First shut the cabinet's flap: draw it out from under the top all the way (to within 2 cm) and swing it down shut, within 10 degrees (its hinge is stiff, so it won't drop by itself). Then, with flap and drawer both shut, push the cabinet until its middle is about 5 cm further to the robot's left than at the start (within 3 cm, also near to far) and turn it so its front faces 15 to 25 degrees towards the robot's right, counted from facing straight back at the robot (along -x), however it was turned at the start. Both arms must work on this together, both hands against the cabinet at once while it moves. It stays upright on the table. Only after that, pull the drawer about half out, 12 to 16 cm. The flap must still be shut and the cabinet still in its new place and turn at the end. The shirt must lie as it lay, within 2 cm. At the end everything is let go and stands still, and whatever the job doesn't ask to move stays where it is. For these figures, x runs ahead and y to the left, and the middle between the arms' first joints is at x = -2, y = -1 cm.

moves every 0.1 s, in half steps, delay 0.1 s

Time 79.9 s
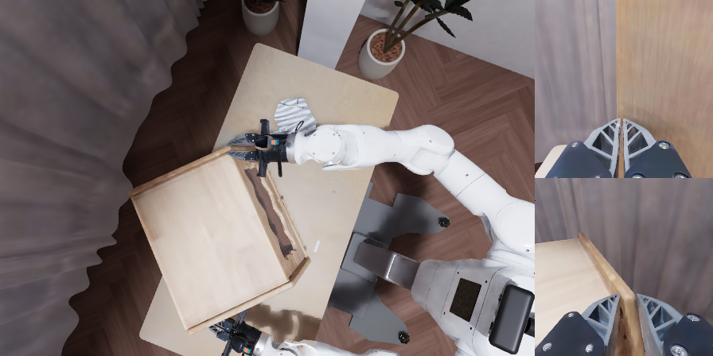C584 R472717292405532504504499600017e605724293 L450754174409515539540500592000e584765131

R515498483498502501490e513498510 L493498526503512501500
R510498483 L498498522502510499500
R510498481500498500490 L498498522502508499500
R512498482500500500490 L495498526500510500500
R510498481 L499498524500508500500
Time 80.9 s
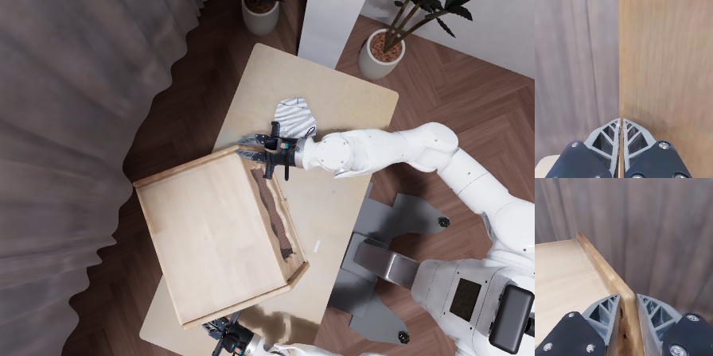C584 R477717293406532512512499599017e609725295 L446754176412514546547501588000e578762130

R501500480 L506498519502506499500
R498500479 L506498519
R498498479 L506498519
R498498479 L506498519
R498500479 L506498519
R498500479 L506498519
R498498479 L506498519
R498498479 L508498520
R498500479 L508498520
R498500479 L508498520
R498498479 L508498520
R498500479 L508498520
R500500489498498501520 L526498511502506499500
R499502498500500500520 L545498504502508499500
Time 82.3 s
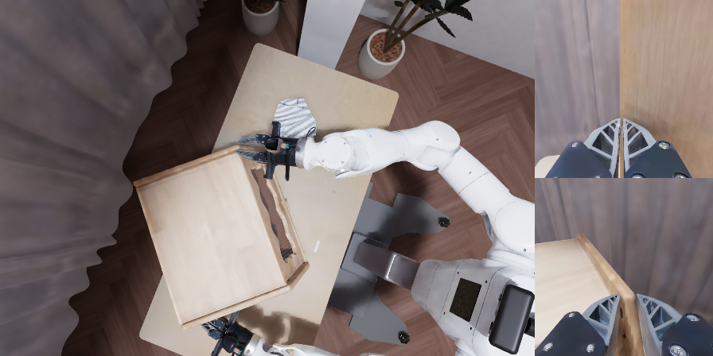C584 R477717293406532512512499599018e609724296 L446754176413515547548500588000e579762129

R499500498500500500516 L562502499500508500500
R500500504500500500500 L569506490500506500500
R500498504499498498500 L570506492499506498500
R500498504501496497500e502480510 L568508503499506498500
R500498504500496496500e503476512 L569510516
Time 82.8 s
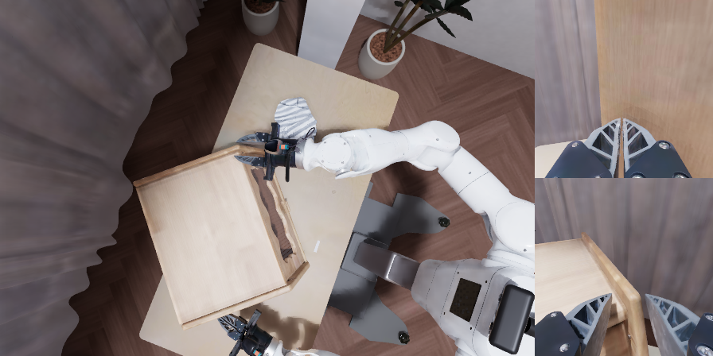C584 R477717291406533509510500600035e609723296 L463755176417515553554500584000e592765124

R498498507502496495500 L571514521500506500500
R498498507 L551510514
R498500507500494496500 L550508512499504498500
R500502504500492494500 L561510519499504498500
R499498509502494495500 L571514521499506498500
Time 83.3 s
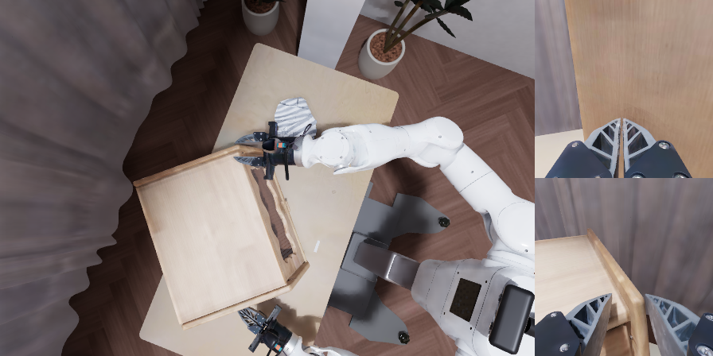C584 R476716291407537504504499600035e609719297 L479758181419516556557500582000e604766122

R498498505500496496500e502474510 L552510516
R498500507500494496500e502470510 L552510516500504500500
R499498509502492495500 L562510521500506500500
R499500509503492492500 L572516523499506498500
R498498507502494493500 L550508517
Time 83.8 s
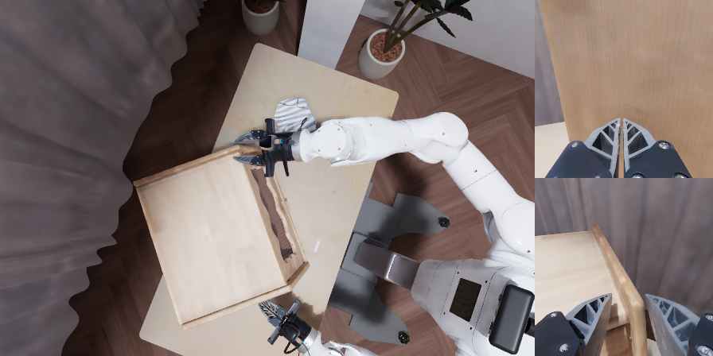C584 R476716291409542498497498600035e608713299 L494761186422517560561500579000e617765120

R498498505500494494500 L552510518499504498500
R497500503502490493500 L562510521499506498500
R495500504502490493500e497462503 L572516523499508498500
R498500505500494496500e500466504 L551510514
R499500509502494495500 L552510516501504497500
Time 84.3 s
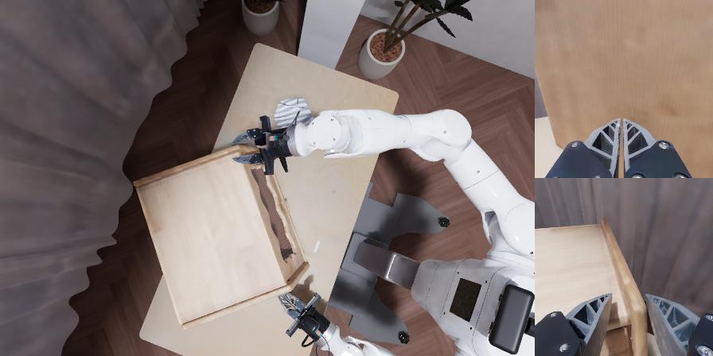C584 R475716290412547491489498599035e607707299 L507764190425518563565500576000e629762118

R498502507501492491500 L562510521499504498500
R497500508501490491500 L572514523499506498500
R496498506502494495500 L552510516
R497500508502494495500 L549510515501504497500
R498502501500490494500e491466493 L561510519499506498500
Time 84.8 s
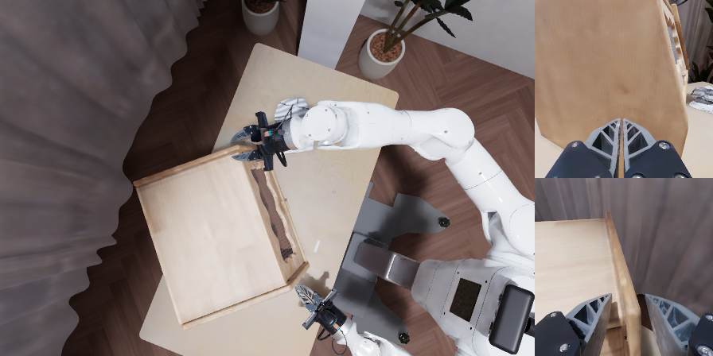C584 R474716291416552485482498598035e605702298 L520766194427519566567500574000e638758117

R498502505501492491500e490462491 L572514523499506498500
R498500507502496495500 L550510517
R497500503502494495500 L543512528501504497500
R497504503502490493500 L545512542499506498500
R496500506500492494500 L544512545499508498500
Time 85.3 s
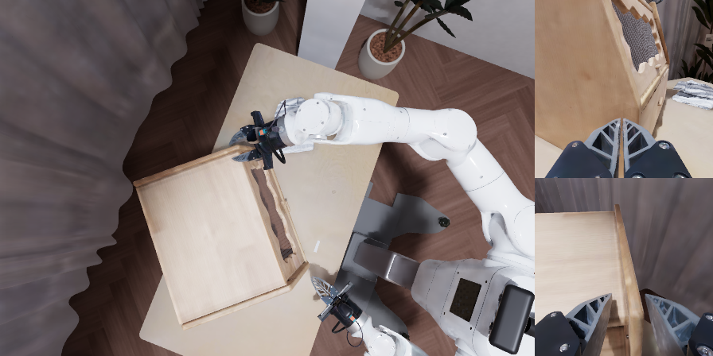C584 R474717290421558478473499596035e602695295 L535770202431521569571501571000e645754116

R496500506500494496500 L512506547
R498502505500496496500 L486504546501504497500
R497502503500496496500 L477500546
R498502505 L483500533
R500500504 L482502520
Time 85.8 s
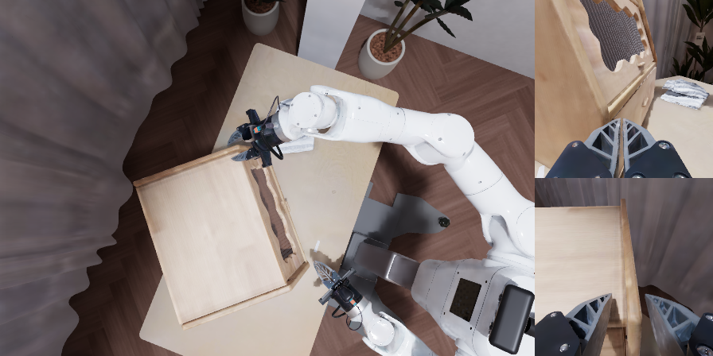C584 R473717290424560475468500595035e598692292 L534771213434521572573500568000e642758120

R501502504502498499500e499486496 L478502511
Re499484496 L479500506
R501500508 L483500507
R500502504499498498500 L484502504500502500500
L486500503
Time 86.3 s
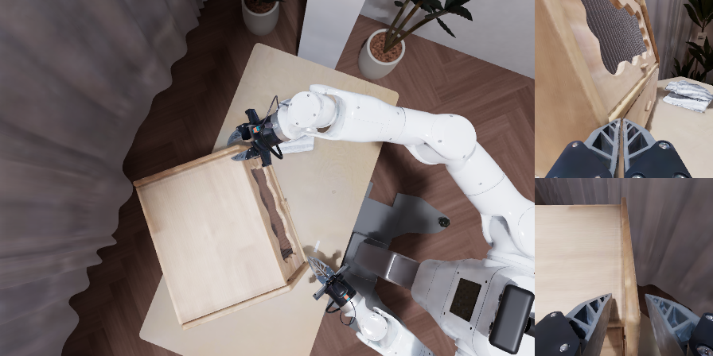C584 R473717290426561474467500594035e598690291 L529771215434521572574500567000e637761122

R500500504500500500486 L487500499
R501500504500500500486 L488500496
R501500502500500500470 L491502495
R501500502500500500477 L494502496
R501500497500500500487 L495500498
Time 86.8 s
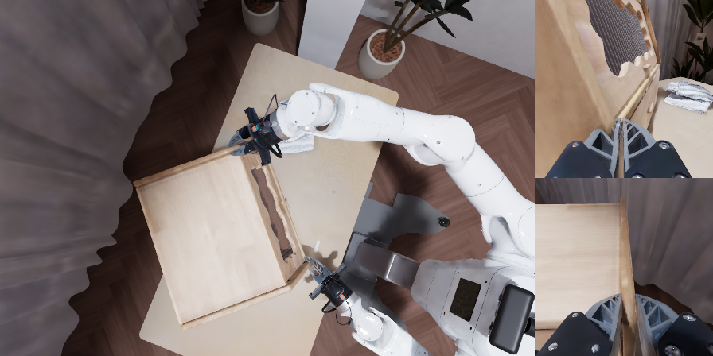C584 R473717291425561474467500595013e597690291 L527772215434521573574500567000e635762123

R501500497500500500487 L497500497
R501500497500500500487 L496500495
L496500495
L496500495
L496500495
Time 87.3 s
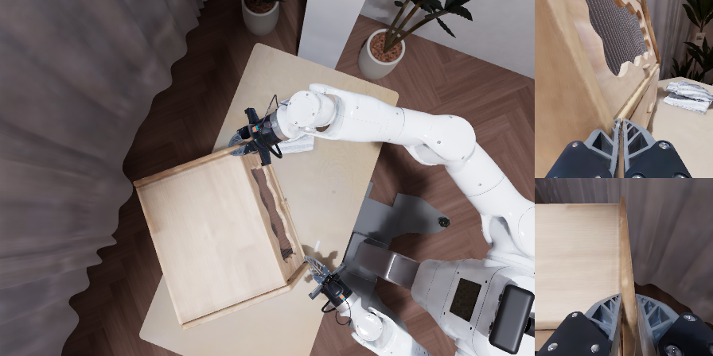C584 R473717291425561475468499595014e598690291 L527772215435521573574499567000e635762123

L496500495
L496500495
L497500497
L497500497
L497500497
L497500497
L497500497
R503500497 L496500495
R504500494 L494500496
R506500493 L493500494
R507500491 L493500492
R507500491 L490500491
R506500489 L489500489498500501500
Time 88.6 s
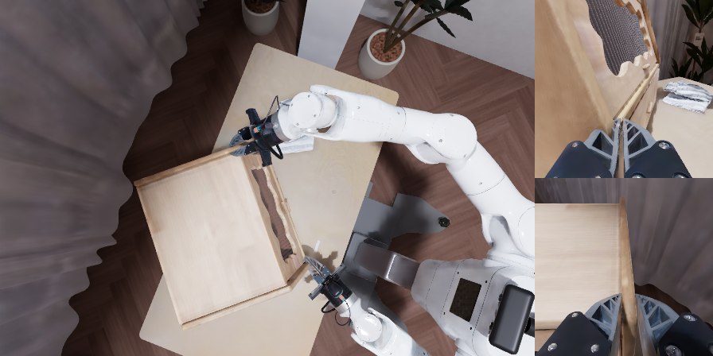C584 R474717291425561476468498595014e599690292 L527772215435521573575499566000e634762122

R507500486497500499490 L486498486
R509500486 L485498484499500503500
R510500483497502499490 L484498481
R510500481 L483498479499500503500
R511500478497502499490e515492511 L480498476499502503500
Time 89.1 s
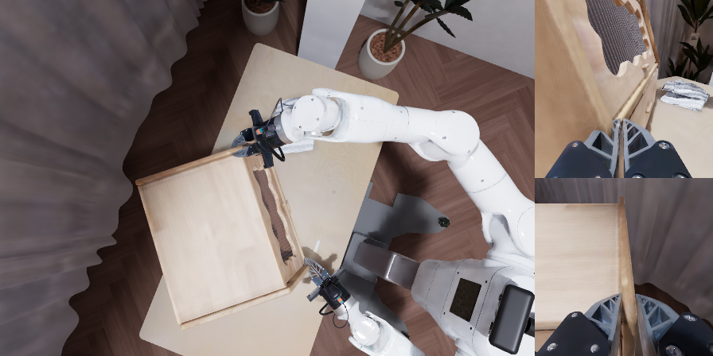C584 R475717290424561479472498596014e601691295 L527772213438521576577499563000e633762120

R511500478497502499490e515490511 L478498472499502503500
R515500477497502499490 L476498467499502503500
R516500476497504499490 L475498465499502503500
R516498474498506501490 L473498464499504503500
R516500474498506501490 L473498464499504503500
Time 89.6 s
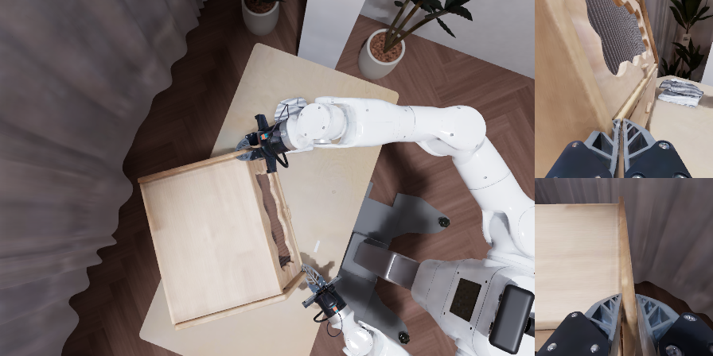C584 R478717288423561484479499598014e605691297 L525772208444521580582498558000e630761116

R518500474497504499490e517494510 L472498462497504503500
R518500474497504499490e516488509 L472498462499504503500
R518500474500506500490 L470498462499504503500
R517500472500506500490 L470498462499504503500
R517500472497504499490 L470496462499504503500
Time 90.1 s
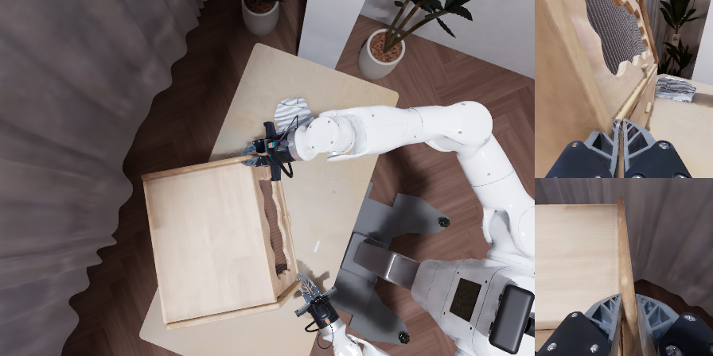C584 R481718285421561489486499599014e609691300 L522772201450521584586498552000e625760112

R517500472497504499490 L471498464499504503500
R517500472497506499490e510484504 L470498467499504503500
R517500472499506498490e510478504 L469498465499504503500
R516498470500504500490 L469496465499504503500
R516500470500504500490 L470498467499504503500
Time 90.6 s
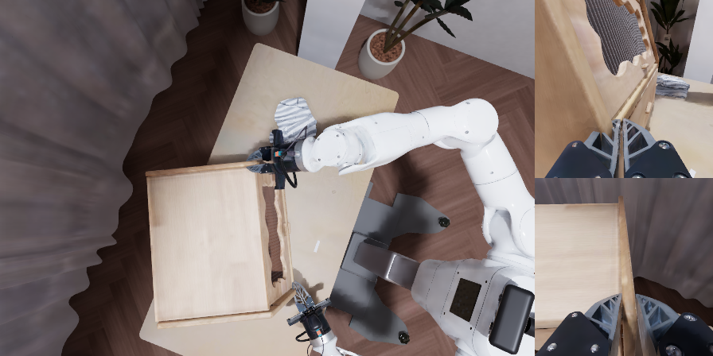C584 R485718281421561496495499600014e611690301 L517772194457521588590498544000e619759107

R510500477 L476498477
R508500477497500499490 L479498478499500503500
R508500477498502501490e504484499 L479496478500502500500
R509500475498502501490e504482500 L476498477500502500500
R507500480 L481498484
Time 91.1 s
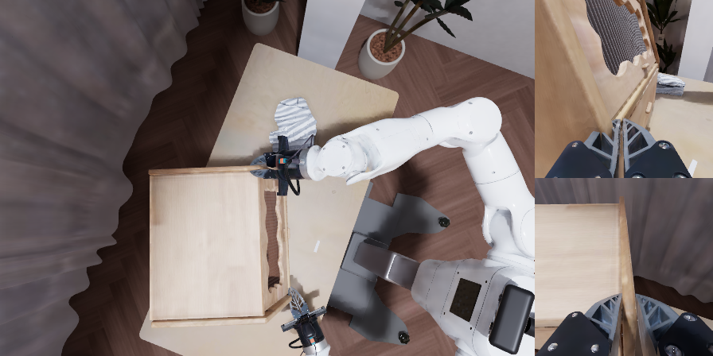C584 R488718279421561500500499600014e612689301 L515772190462521590592498539000e614758105

R507500480499500498490 L481498484499498503500
R507500480 L481498484499500503500
R506500478498500501490 L480498482
R506498478 L481496484501500502500
R505500481497500499490 L483496485
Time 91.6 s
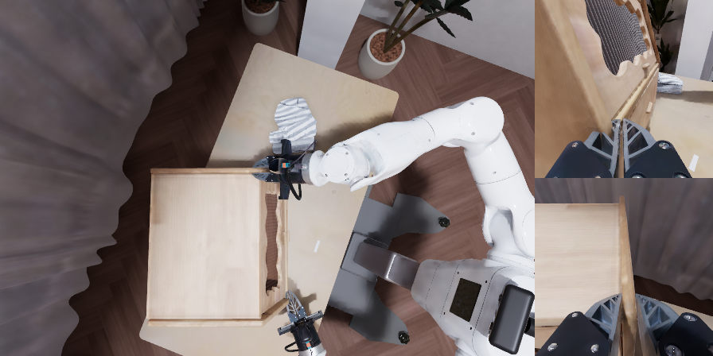C584 R489718277421561502502499600013e612687301 L513772188464521591593499537000e612757104

R504500483 L485498489
R502500484e501490497 L486498493
R500500485 L489496494
R501498487 L489498494
R501498487 L489498494
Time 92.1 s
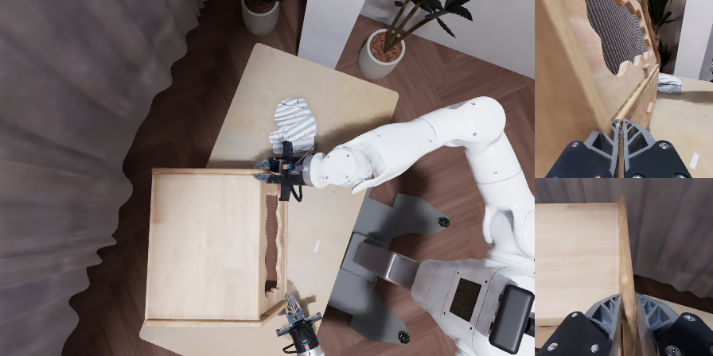C584 R489718277421561503504500600013e612686301 L513772187465521591593499536000e611757104

R501500487 L489496494
R501500487 L489496494
R500498485 L489498494
R501498487 L489498494
R501500487 L489498494
R501500487 L489498494
R501498487 L489496494
R501498487 L489496494
R502500493500496500537 L501506504497498508500
R499500498500496500537 L515514511493498514500
R500498504500498500528 L539528532488500524514
R499498509500502500508 L562540553484506534506
R501488508 L554538571478510547505
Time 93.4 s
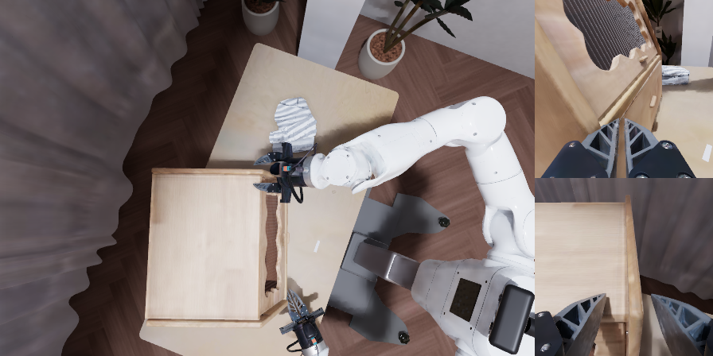C584 R489717275421562501501500600048e613686301 L517777191459522589591521537007e615757105

R503478507 L529532574473510556500
R505460507 L518524577472512560510
R507452508 L513520577472512560508
R507450508 L511524575472512559511
R507458506 L511526575472512559508
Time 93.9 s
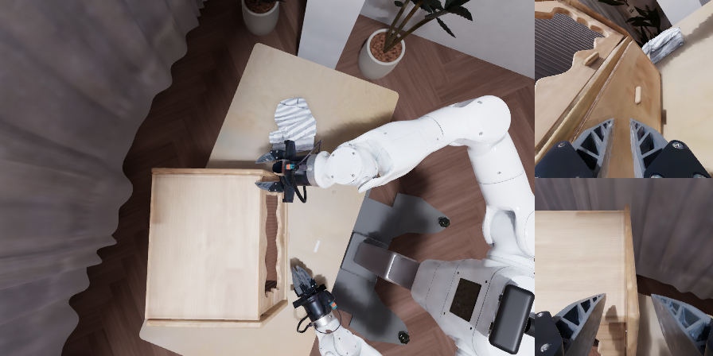C584 R491709275422562501501500600048e613683301 L519783208453521585564575517017e616760110

R503470507 L511526575472512560511
R500482506e507478497 L511528575472510560508
R500492506e507478497 L511528575472510559511
R498496507 L511528575472510559508
R498500505 L510518546483508533500
